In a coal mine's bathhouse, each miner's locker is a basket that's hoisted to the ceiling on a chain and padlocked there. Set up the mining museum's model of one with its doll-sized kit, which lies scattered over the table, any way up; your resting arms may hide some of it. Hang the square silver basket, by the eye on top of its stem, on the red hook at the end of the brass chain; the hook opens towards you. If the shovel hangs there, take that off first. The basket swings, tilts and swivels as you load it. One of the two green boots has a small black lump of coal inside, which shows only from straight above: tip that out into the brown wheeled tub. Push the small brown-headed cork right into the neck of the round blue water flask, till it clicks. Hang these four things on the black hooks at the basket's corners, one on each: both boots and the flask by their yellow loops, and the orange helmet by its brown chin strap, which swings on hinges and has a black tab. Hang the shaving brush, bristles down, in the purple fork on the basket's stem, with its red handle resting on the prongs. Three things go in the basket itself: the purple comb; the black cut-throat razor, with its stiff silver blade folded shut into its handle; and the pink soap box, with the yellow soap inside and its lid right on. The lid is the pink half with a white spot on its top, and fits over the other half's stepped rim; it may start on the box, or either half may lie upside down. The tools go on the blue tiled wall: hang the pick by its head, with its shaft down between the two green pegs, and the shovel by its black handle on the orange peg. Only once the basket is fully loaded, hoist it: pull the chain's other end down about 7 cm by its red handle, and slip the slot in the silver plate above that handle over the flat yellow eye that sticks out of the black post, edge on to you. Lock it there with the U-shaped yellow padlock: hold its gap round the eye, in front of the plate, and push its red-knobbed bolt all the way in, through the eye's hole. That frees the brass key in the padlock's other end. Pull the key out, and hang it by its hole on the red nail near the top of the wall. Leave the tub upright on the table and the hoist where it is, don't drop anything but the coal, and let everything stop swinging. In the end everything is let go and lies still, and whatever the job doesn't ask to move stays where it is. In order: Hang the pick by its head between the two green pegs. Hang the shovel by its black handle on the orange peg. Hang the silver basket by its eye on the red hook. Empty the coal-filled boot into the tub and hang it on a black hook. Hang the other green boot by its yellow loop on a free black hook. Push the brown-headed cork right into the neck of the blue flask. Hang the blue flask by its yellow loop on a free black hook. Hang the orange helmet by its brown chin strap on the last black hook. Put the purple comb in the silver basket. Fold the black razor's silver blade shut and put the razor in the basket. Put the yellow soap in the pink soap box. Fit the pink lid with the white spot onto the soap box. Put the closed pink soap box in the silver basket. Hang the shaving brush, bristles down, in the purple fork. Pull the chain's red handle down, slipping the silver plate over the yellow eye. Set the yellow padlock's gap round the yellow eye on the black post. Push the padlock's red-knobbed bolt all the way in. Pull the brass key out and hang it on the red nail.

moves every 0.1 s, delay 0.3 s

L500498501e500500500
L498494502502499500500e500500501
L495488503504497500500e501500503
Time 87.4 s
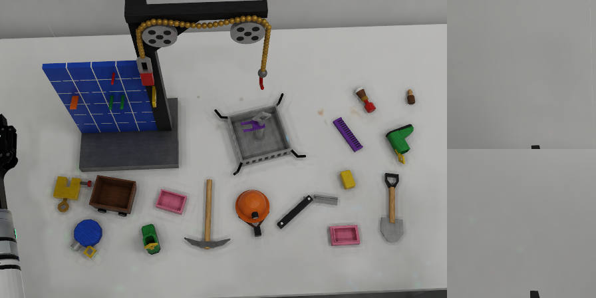C566 R600642317521469593597518485062e584617230 L406663335471501596596499529062e436615235

L494482505505495501500e500500503
L495476508507495500500e499499501
L491472507508493499500e499499503
L489469506508491499500e498499503
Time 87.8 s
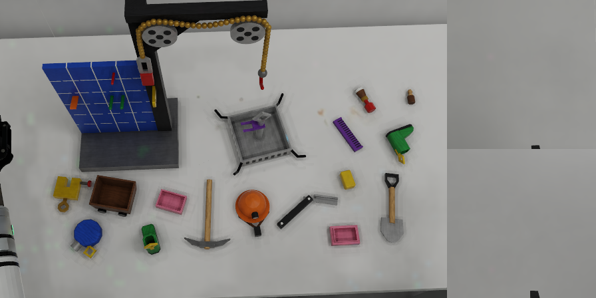C566 R600642317521469593597518485062e584617230 L405660335468498595595499532062e436615236

L488469505509490498500e498499503
L484470502508489497500e499499505
L486472501507488496500e498499504
L485476498506487495500e498498505
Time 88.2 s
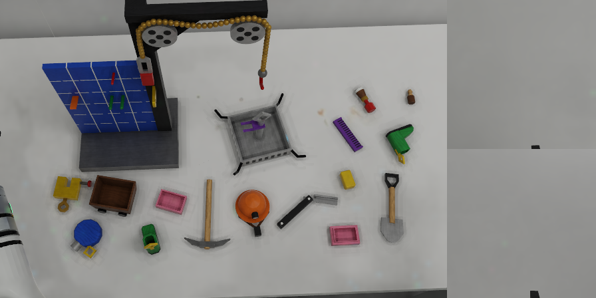C566 R600642317521469593597518485062e584617230 L401649338458488590591495542062e435614236

L485483495504486494500e499498507
L488489495502487492500e498498506
L491496494499487490500e498498505
L495504493496488488500e498498506
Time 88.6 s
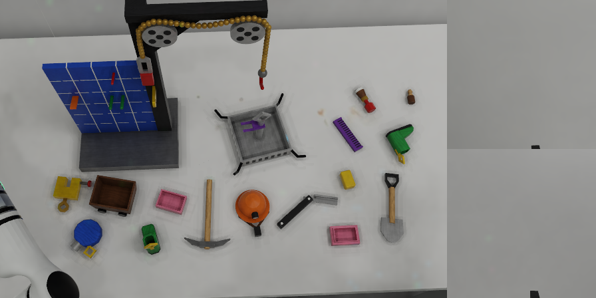C566 R600642317521469593597518485062e584617230 L394639337442483579581487557062e434614238

L502512493494489487500e498498507
L507520492491491486500e498497507
L516526492487494485500e498497506
L524531492484497484500e497497505
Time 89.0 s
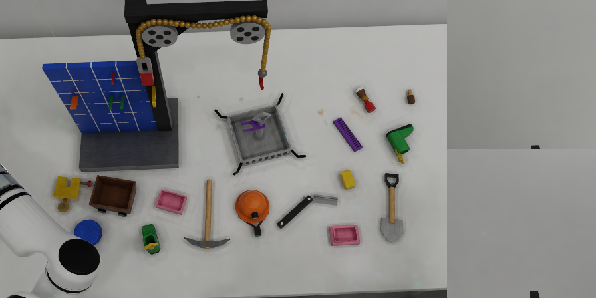C566 R600642317521469593597518485062e584617230 L391640333425498566565479573062e433613240

L533534491483500484500e498497506
L542535489481504484500e498497506
L550534487479507485500e498497506
L555532484478510486500e498497507
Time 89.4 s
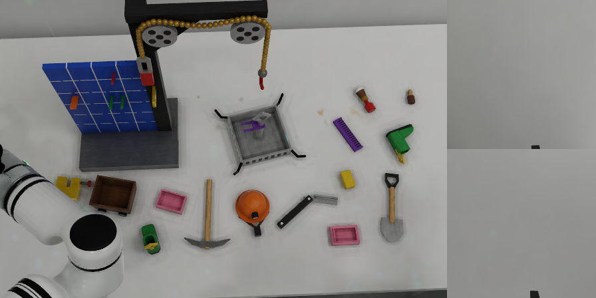C566 R600642317521469593597518485062e584617230 L399651330423524560557482580062e433612243

L561529481478514486500e498497506
L563525476478517487500e497497505
L564520472479519489500e498497505
L562515469480520490500e499497506
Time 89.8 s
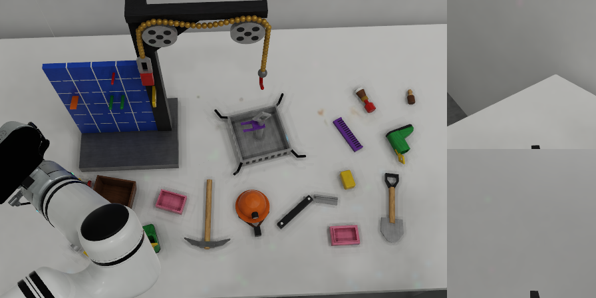C566 R600642317521469593597518485062e584617230 L420665325439557555564494577062e432611245

L560510466481521491500e499497506
L555506463483522492500e499498505
L550503462485522493500e499498504
L543500462486521494500e499498504
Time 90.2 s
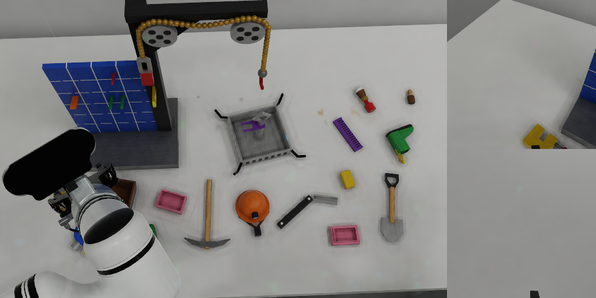C566 R600642317521469593597518485062e584617230 L446673314465581547582503557062e431610247

L537497465488520495500e500498504
L531496468490518496500e500498504
L524496471492516497500e499498503
L518496476494513498500e499499502
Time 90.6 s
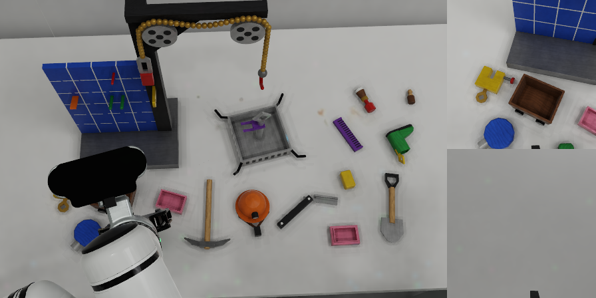C566 R600642317521469593597518485062e584617230 L466674299487592536596503528062e431609248

L512497483495509498500e499499501
L507498490497506499500e500499501
L502499497e500500501
hold
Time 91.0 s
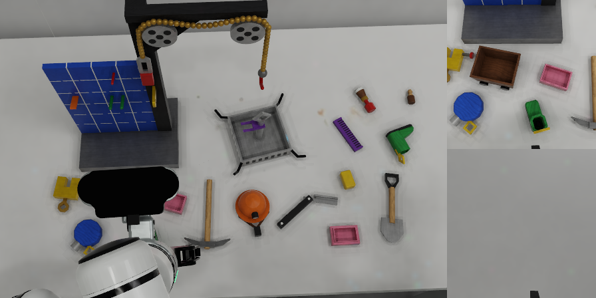C566 R600642317521469593597518485062e584617230 L476673288498596527600500507062e430609249

hold
hold
hold
R494505497492497497500
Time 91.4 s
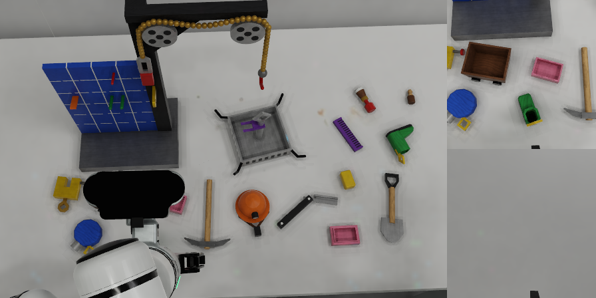C566 R600642317521469593597518485062e586617229 L477673287499597526600500503062e430608250

R487510495485493493500
R488513490482491492500
R490514490482491492500
R487513491482489492500
R487513492483489491500
R486512493484488492500
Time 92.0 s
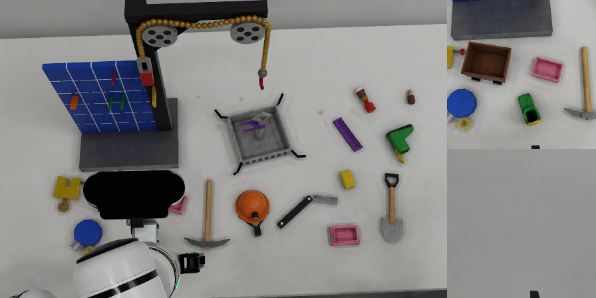C566 R594645315510485598599506491062e598610217 L477673287499597526600500503062e430608250

R485512494484487493500
R485512494484487493500
R484512494485486493500
R483511495486485494500
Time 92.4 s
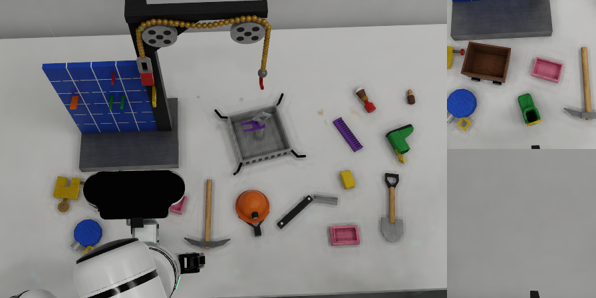C566 R587650313493508599600494507062e611598211 L477673287499597526600500503062e430608250

R483510497487484494500
R482509498487484495500
R481509499488484496500
R481508500488483497500
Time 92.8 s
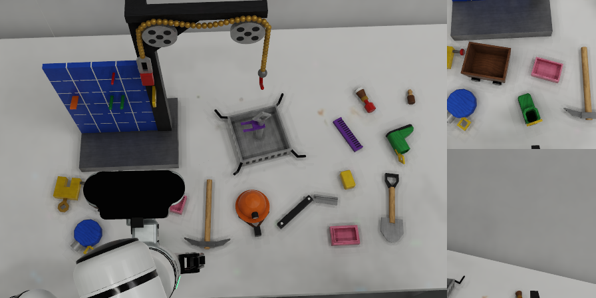C566 R580655311475529592595489529062e621587214 L477673287499597526600500503062e430608250

R481508500489482497500
R481506502490482496500
R480506502490482497500
R480505502491481498500
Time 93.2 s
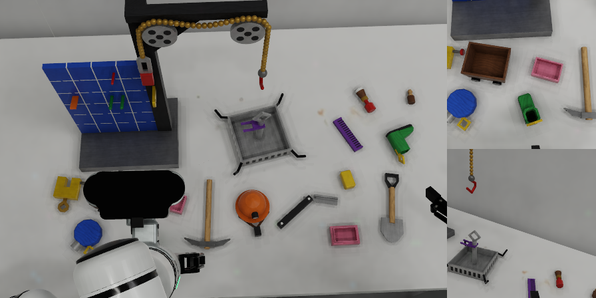C566 R572658310457545578585492552062e629577225 L477673287499597526600500503062e430608250

R482506503492481497500
R489501505497488497500
R496497505501495498500
hold
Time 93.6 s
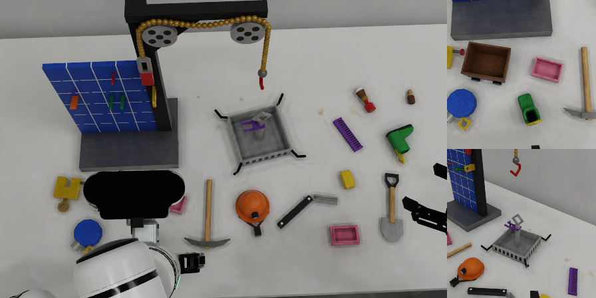C566 R563662309441557557570501571062e631568243 L477673287499597526600500503062e430608250

hold
hold
L508505505499501500460
L515511511497502500460
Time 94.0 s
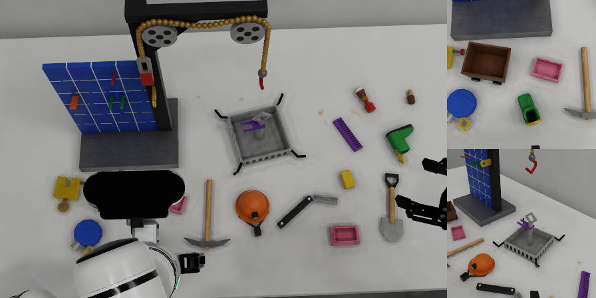C566 R561662310438559552565500576062e629565251 L477673287499597526600500503062e431608250

L520513514497502500471
L519512512497502500490
L517510509497502499500e510492519
L513508508e506490519
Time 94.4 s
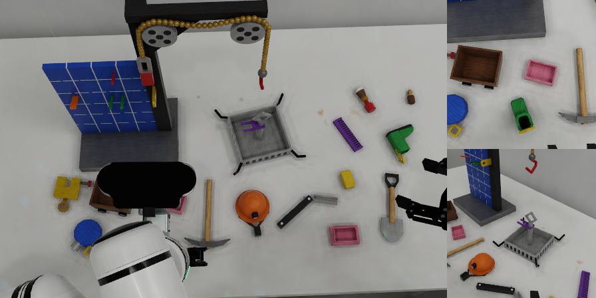C566 R561662310438559552565500576062e629565251 L480676290499597523600500501027e433608252

L505505507
L504504505499501501500
L505505504
L507504505
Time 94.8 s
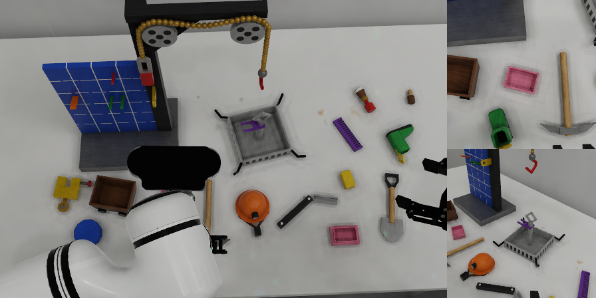C566 R561662310438559552565500576062e629565251 L486679294501598521600499499021e437606259

L506504503498500500500e502492512
L506504503e502490514
L504504506499501500500
L503503505
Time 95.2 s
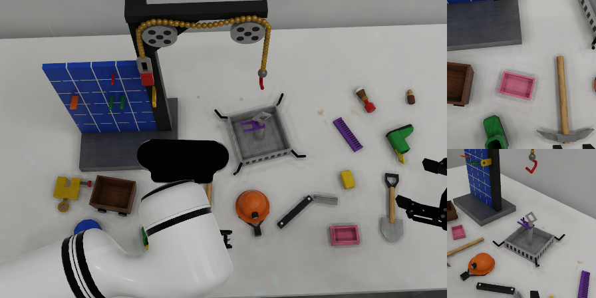C566 R561662310438559552565500576062e629565251 L488681295500598519600500498021e439605261

L501502502
hold
hold
hold
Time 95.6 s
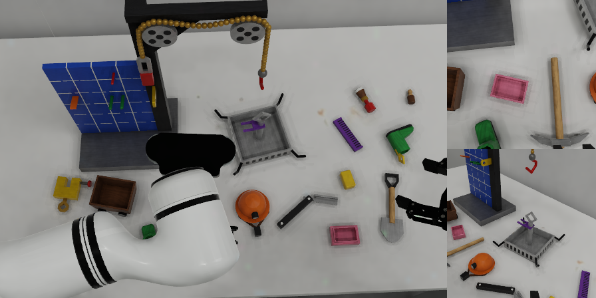C566 R561662310438559552565500576062e629565251 L490682297501598517600500497021e440603264

hold
L500508507504500500500
L501515514508500500500
L501519516509500500500
L501518515508500499500e499501498
L500513511506500499500e498498502
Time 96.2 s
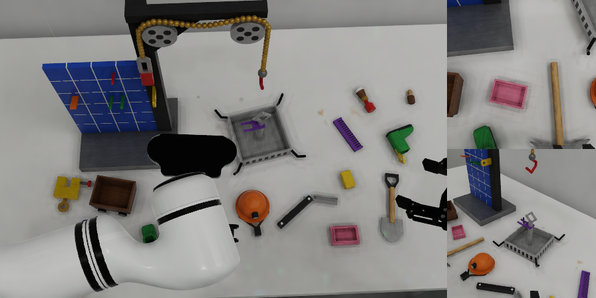C566 R561662310438559552565500576062e629565251 L490684299501598521600500497021e440603264

L499510511505500500500
L500510510504500500500
L500510506
L500507504
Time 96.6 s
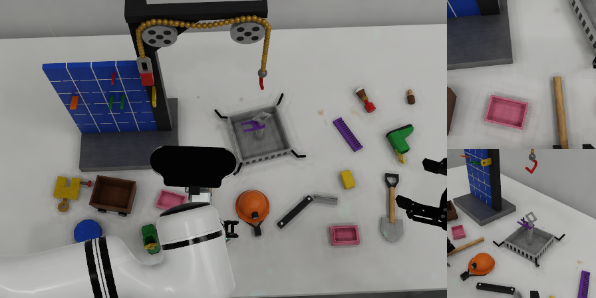C566 R561662310438559552565500576062e629565251 L490691305501595532600500497021e440604262

L500506503501500500500e502495506
L501506503e502495508
L499506504
L499506504
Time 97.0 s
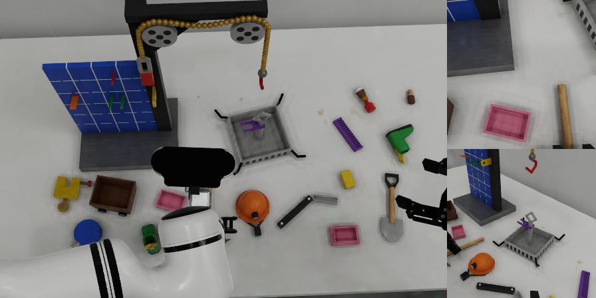C566 R561662310438559552565500576062e629565251 L490694306501594534600499497021e440604262

L499504502
hold
L500501500500500500478
L500502500500500500478
